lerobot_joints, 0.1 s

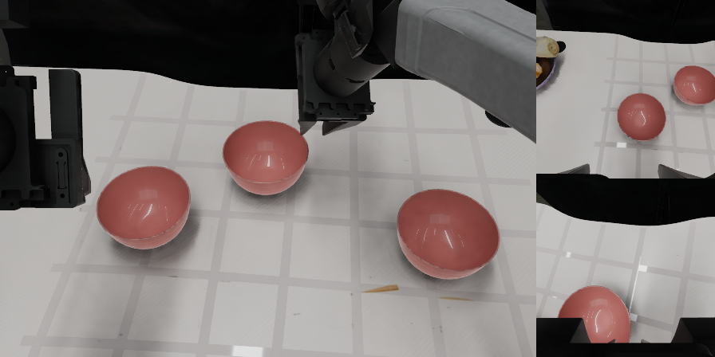R joints 23 131 122 -44 1 19, 505 -18 104, 54 22 -81, 12 -98 -18, 27. L joints -1 72 70 -42 1 1, 331 241 214, 72 -2 -70, -4 -100 -1, 73. Camera 53 40 544, 65 1 -76, -2 -100 -3
{"right_j1.pos": 23.4, "right_j2.pos": 131.5, "right_j3.pos": 121.7, "right_j4.pos": -44.5, "right_j5.pos": 0.6, "right_j6.pos": 19.2, "right_grip.pos": 36, "left_j1.pos": -0.8, "left_j2.pos": 72.4, "left_j3.pos": 70.2, "left_j4.pos": -42.1, "left_j5.pos": 0.5, "left_j6.pos": 0.8, "left_grip.pos": 99}

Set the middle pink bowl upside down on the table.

{"right_j1.pos": 23.6, "right_j2.pos": 132.4, "right_j3.pos": 121.4, "right_j4.pos": -44.2, "right_j5.pos": 1.4, "right_j6.pos": 19.3, "right_grip.pos": 36, "left_j1.pos": -0.8, "left_j2.pos": 72.4, "left_j3.pos": 70.2, "left_j4.pos": -42.1, "left_j5.pos": 0.5, "left_j6.pos": 0.8, "left_grip.pos": 99}
